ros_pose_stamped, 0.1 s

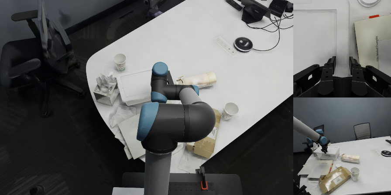R 660 105 159, 11 3 -99, -96 -25 -11, 27. Camera 31 171 1310, 46 -1 -89, -1 -100 0
pose: {position: {x: 0.6602, y: 0.1055, z: 0.1592}, orientation: {x: -0.790, y: 0.610, z: -0.035, w: 0.045}}
gripper: {position: 0.0274}

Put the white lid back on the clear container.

pose: {position: {x: 0.6659, y: 0.1062, z: 0.1602}, orientation: {x: -0.790, y: 0.610, z: -0.036, w: 0.045}}
gripper: {position: 0.0000}
